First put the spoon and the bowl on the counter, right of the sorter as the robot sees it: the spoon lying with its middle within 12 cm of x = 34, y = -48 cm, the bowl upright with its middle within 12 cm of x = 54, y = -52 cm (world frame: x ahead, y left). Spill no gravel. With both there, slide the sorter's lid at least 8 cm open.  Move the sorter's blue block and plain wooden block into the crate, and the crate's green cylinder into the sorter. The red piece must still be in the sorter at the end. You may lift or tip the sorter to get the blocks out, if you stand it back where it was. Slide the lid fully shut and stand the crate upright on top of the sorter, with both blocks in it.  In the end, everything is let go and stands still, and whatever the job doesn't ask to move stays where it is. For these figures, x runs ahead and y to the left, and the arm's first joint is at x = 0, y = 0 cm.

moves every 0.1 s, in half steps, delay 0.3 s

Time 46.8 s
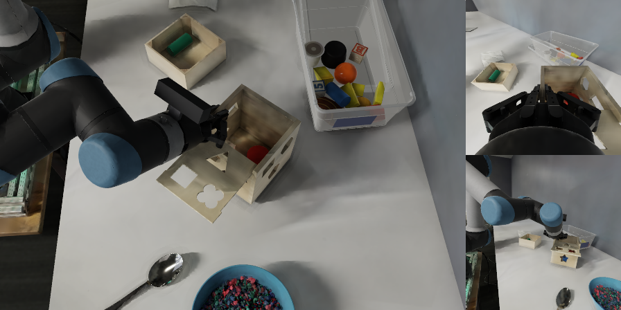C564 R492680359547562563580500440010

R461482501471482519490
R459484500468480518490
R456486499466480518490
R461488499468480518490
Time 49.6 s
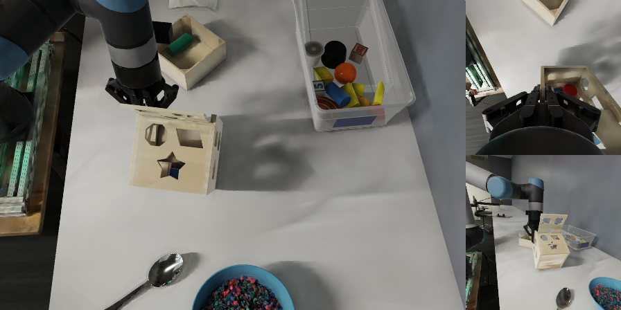C564 R458683356498598483599500489010

R467528499468484502490
R467530499468484500490
R469528498470484502490
R469530498470484500490
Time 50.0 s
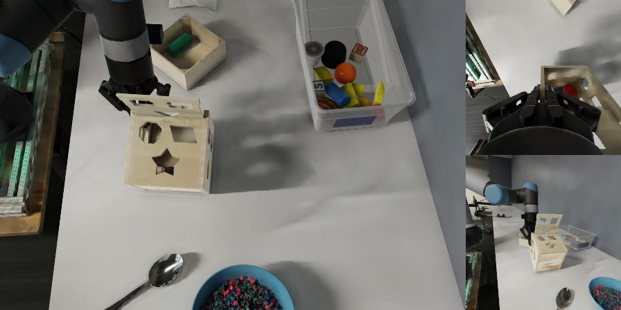C564 R454686356499596470600500495010

R467532499470484500490
R470530500471486499490
R468530500470486500490
R468530502467486499490
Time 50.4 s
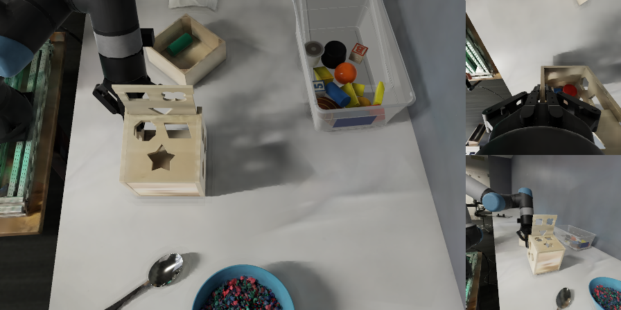C564 R450689355501591458600500502010

R473526503471488499490
R480518508469490498490
R486512514467494499490
R491506519464496497490
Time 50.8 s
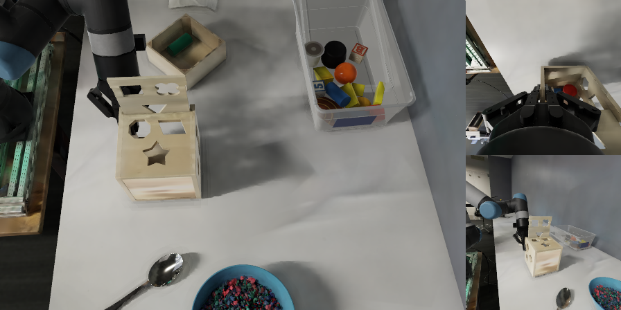C564 R447692355504585447600500507010

R494504522462498496490
R495502524462498496490
R496502526464500496490
R496504521469500498490
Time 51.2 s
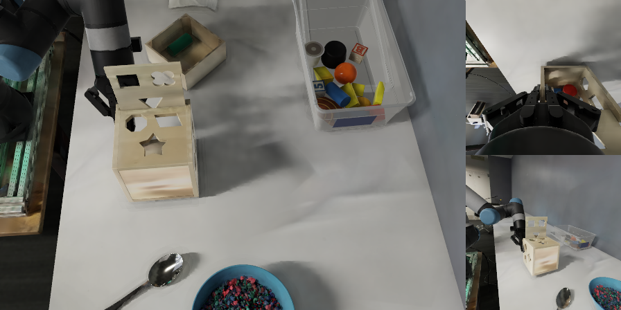C564 R445693357506577436600500510010

R497504519473500498490
R496504517478500498490
R496504512482500499490
R496504512484500498490
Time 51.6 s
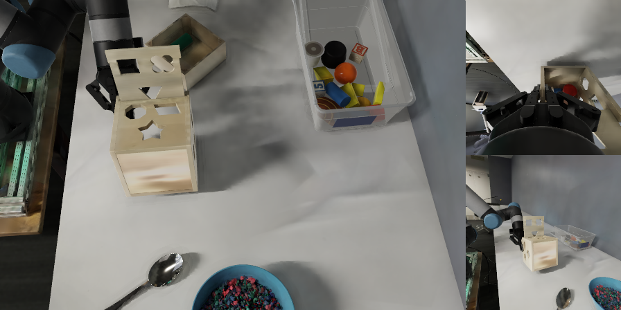C564 R445693360507567426600500510010

R498504510485500500490
R498504510485500500490
R498504510485500500490
R498504510487500499490
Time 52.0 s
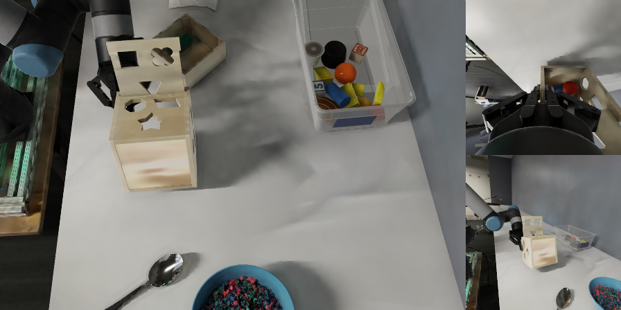C564 R445693361508561421600500510010

R498504510487500499490
R497506508487500499490
R497506508487500499490
R497506503485500500490
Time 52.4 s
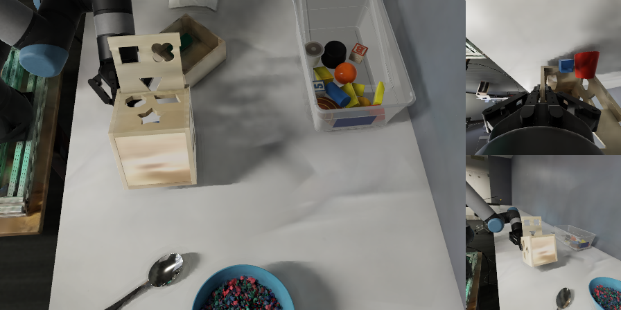C564 R445693362508556418600500510010

R497506499485498500490
R498504494489498500490
R498504490492500501490
R499504487
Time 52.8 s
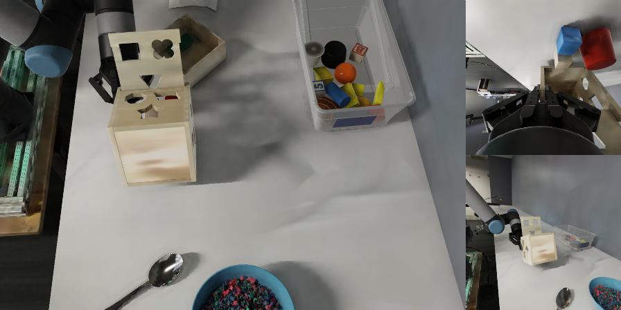C564 R445694363508551415600500510010

R498504486
R499504487
R499504487
R499504487
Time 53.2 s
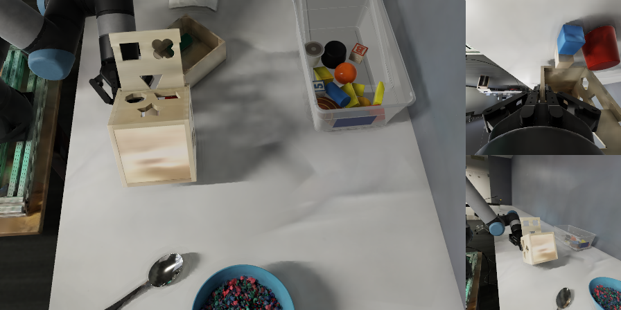C564 R445694362509549413600500510010

R497504488
R497504488
R498504490
R498504490
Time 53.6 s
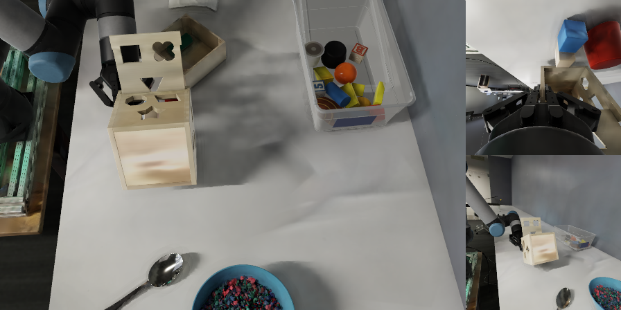C564 R445694360509548413600500510010

R498504490
R499504492
R498500490
R499498487
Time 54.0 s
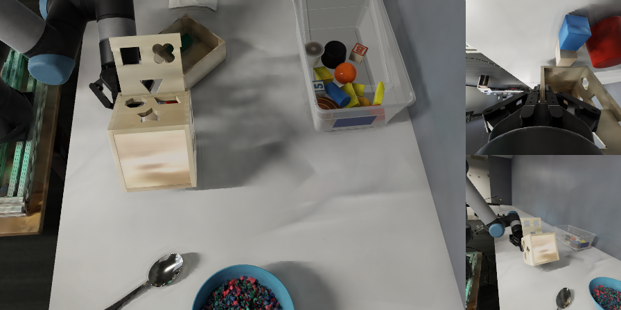C564 R445694359509548413600500510010

R498498490
R497498493
R498500494
hold
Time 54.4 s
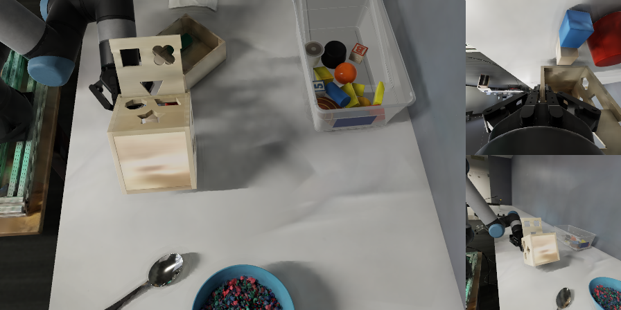C564 R445693358508548413600500510010

hold
hold
hold
hold
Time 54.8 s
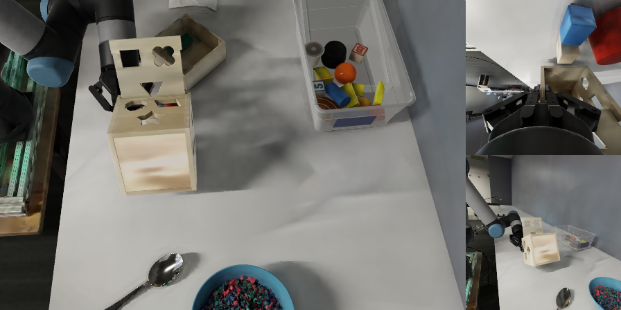C564 R445693357508548413600500510010

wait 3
R501500491511500500490
R502498480522500502490
R505496470536500503490
R506494463545500503490
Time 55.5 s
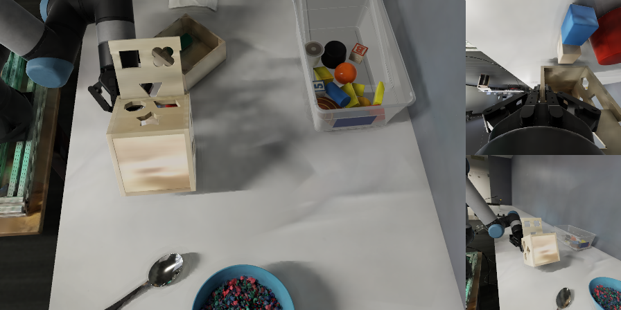C564 R445693357508548413600501510010

R507494458552498505490
R507494458558498504490
R507492460561500505490
R511490463562502504490
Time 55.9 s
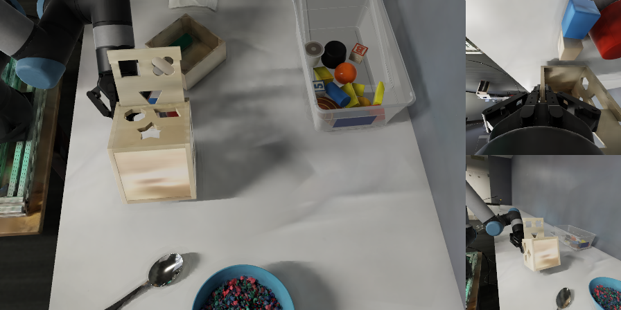C564 R445694353507561421600501510010

R516480476555506503490
R522472486548510502490
R529466497541512500490
R531464502537514500490
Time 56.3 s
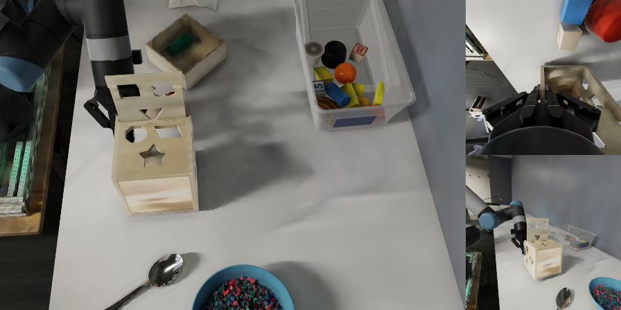C564 R446694349505579439600501510010

R533462506534516499490
R535462507534516499490
R536462509534518499490
R536462509534518499490
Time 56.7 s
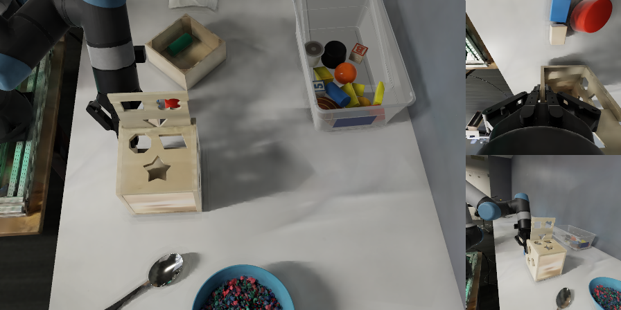C564 R449691348502589454600501505010

R536464509534518499490
R538464508534518499490
R538466508533518497490
R541466509535518496490
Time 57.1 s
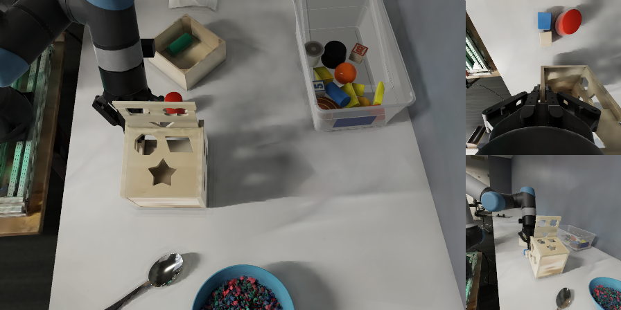C564 R453687349499594467600500498010

R541468509535518496490
R541468511537518495490
R541470511537518495490
R543470510538520493490
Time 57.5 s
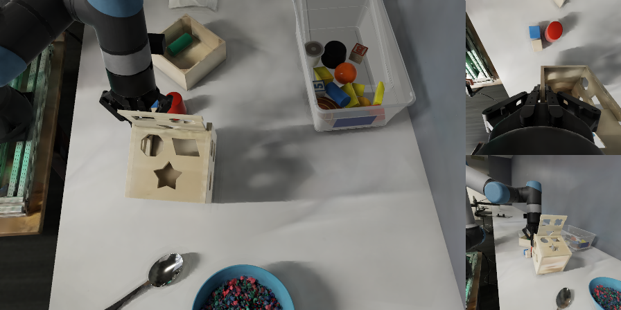C564 R458683350498598481600500491010

R543472510538520493490
R545474509540520492490
R545476509539520490490
R546476511539522490490
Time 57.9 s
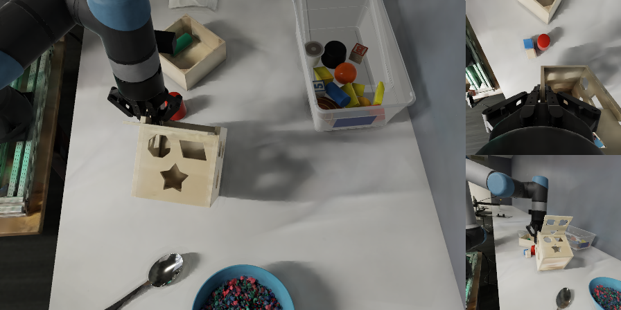C564 R462680352499600496599500483010

R548478511541522489490
R548480511540522488490
R550482512542522487490
R550484512541522485490
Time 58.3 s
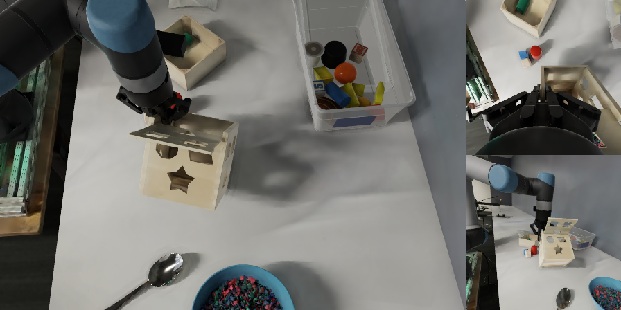C564 R468678353503599513597500475010

R550488512541522485490
R552490511541522485490
R552492511541522483490
R551494509542524482490
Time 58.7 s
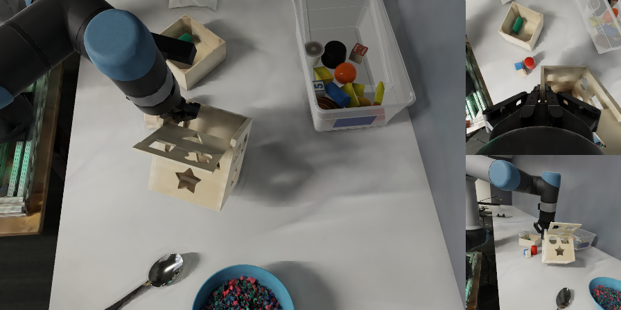C564 R473676354511595529594500466010

R551498509542524481490
R551500509541524479490
R550504510539522479490
R548506511537520480490
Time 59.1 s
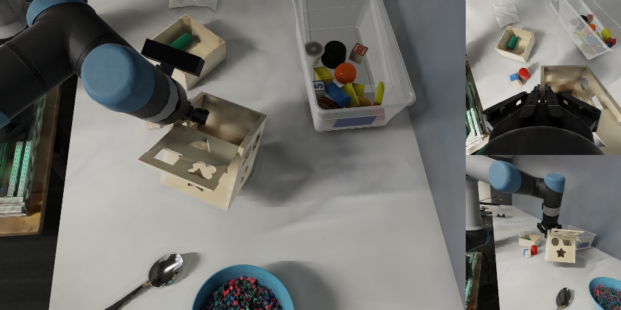C564 R479676356520588543591500458010

R538506508528516484490
R534506508526516485490
R531508507524514486490
R531508507522514486490
